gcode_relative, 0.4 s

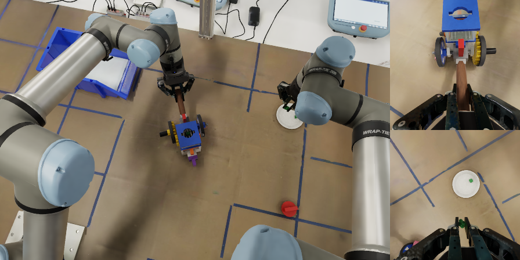R 652 -355 185, 0 0 -100, -50 -86 0, 15. L 642 22 99, -38 -20 -90, -42 91 -3, 23. Camera 256 -122 972, 30 7 -95, 22 -98 0

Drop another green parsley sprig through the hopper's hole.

T1 G91 G1 X-43.0 Y137.4 Z-12.4 A0.0 B0.0 C2.5 S0.1
T2 G91 G1 X0.0 Y0.0 Z0.0 A0.0 B0.0 C0.0 S0.0
